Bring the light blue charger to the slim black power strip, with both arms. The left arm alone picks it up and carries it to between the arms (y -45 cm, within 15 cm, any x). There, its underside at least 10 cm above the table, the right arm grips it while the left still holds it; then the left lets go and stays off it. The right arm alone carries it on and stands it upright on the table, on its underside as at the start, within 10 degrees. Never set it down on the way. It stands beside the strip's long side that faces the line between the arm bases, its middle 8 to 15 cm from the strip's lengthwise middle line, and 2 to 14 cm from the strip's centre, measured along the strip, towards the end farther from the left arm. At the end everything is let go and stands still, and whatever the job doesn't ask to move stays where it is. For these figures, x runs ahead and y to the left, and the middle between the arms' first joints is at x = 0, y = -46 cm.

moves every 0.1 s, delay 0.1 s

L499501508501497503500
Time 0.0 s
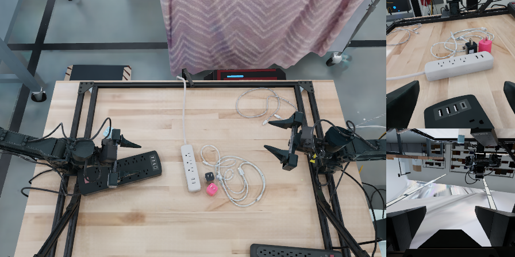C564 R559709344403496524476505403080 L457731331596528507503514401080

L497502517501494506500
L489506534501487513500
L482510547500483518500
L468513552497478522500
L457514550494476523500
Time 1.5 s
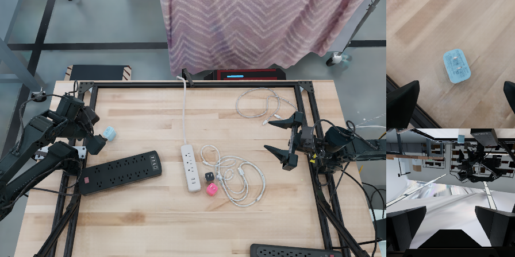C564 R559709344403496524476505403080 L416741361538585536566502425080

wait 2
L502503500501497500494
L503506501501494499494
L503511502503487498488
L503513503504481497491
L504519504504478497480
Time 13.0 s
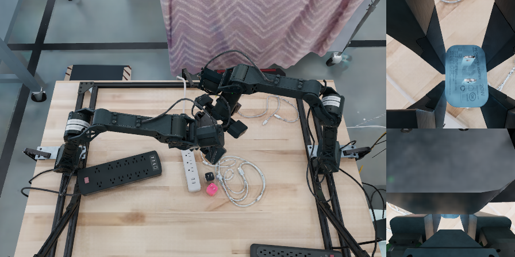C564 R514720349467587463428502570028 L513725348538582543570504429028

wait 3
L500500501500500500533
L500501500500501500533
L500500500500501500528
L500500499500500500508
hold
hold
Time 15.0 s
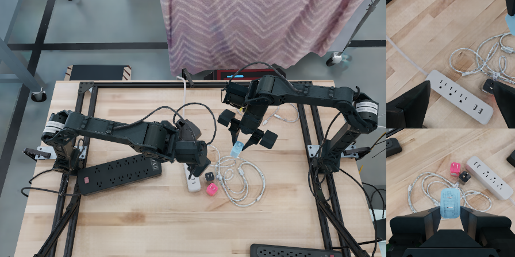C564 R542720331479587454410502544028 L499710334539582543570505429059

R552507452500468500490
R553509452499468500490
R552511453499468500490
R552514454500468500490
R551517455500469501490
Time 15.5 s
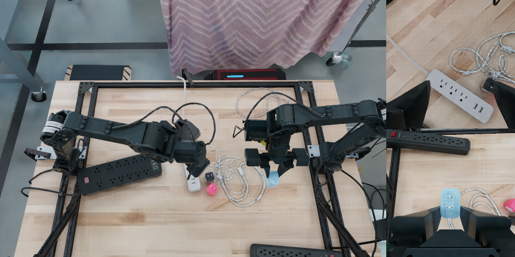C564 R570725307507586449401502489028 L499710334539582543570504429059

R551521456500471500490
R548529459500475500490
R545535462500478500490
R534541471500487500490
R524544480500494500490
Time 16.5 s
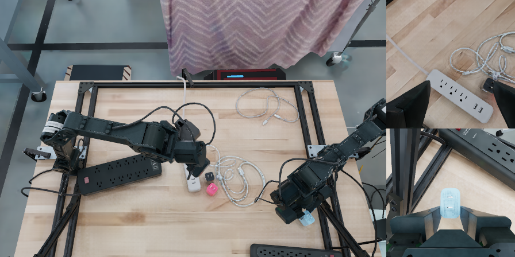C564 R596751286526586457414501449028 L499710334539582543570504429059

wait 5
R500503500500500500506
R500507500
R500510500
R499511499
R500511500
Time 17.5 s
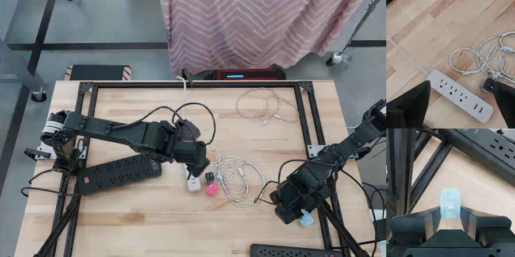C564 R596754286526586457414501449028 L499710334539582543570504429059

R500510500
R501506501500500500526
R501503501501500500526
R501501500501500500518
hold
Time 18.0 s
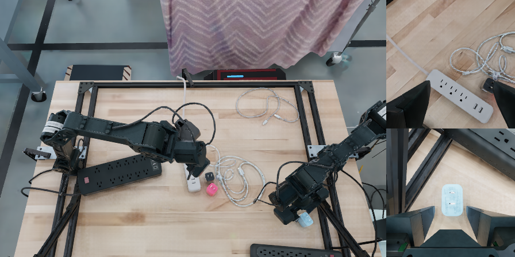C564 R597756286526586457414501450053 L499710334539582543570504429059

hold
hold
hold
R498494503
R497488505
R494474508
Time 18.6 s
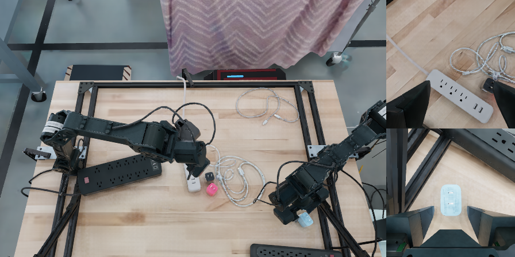C564 R596754287526586457413501450053 L499710334539582543570504429059

R494463511
R494457510
R496457508
R497468504
R499478503
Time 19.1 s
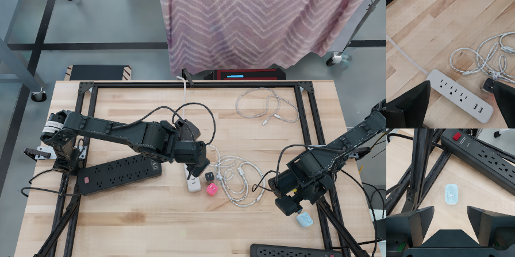C564 R593736291526586457413501450053 L499710334539582543570504429059

R499490501
R500496501
R500500500
hold
hold
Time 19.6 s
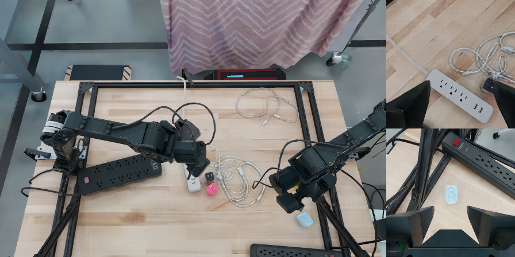C564 R593733291526586457413501450053 L499710334539582543570504429059

hold
hold
hold
hold
hold
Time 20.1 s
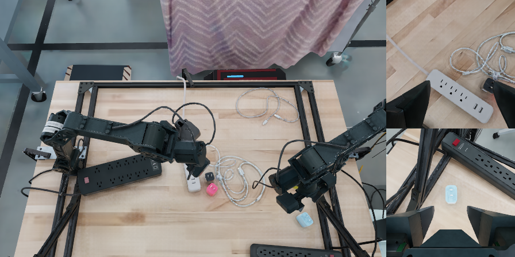C564 R593733291526586457413501450053 L499710334539582543570504429059

hold
hold
hold
hold
hold
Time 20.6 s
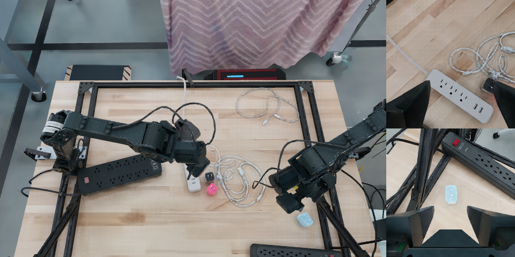C564 R593733291526586457414501450053 L499710334539582543570504429059

done
